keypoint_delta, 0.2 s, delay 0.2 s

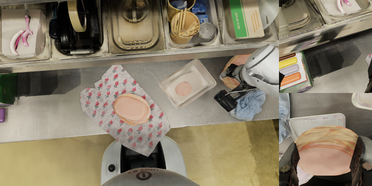R 356 670 168, 13 99 11, -70 1 72, 76. L -463 455 72, 26 28 92, 96 0 -27, 120. Camera 762, 0 99 17, 100 0 0

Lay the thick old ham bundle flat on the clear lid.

R557519514488502516507499492
